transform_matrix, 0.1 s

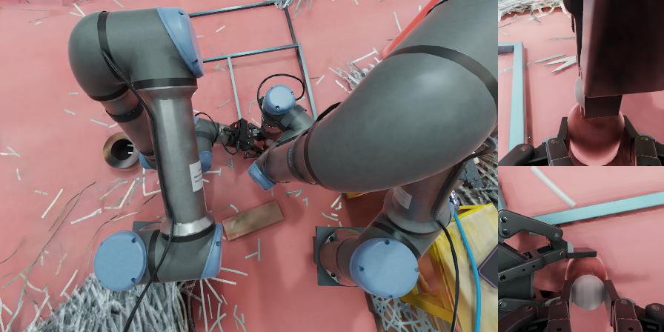R 379 -57 78, 0 1 -100, 4 -100 -1, 31. L 379 -54 23, -4 -89 -46, -100 5 0, 47. Camera 77 5 945, 23 1 -97, 3 -100 0
right matrix: 0.999 0.037 -0.003 0.379 0.037 -0.999 0.005 -0.057 -0.003 -0.005 -1.000 0.078; gripper: 0.031
left matrix: -0.023 -0.999 -0.045 0.379 -0.460 0.050 -0.886 -0.054 0.887 0.000 -0.461 0.023; gripper: 0.047

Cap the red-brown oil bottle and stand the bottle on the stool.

right matrix: 0.999 0.037 -0.003 0.379 0.037 -0.999 0.004 -0.057 -0.002 -0.005 -1.000 0.075; gripper: 0.000
left matrix: -0.023 -0.999 -0.044 0.378 -0.460 0.049 -0.887 -0.054 0.888 0.000 -0.460 0.023; gripper: 0.008
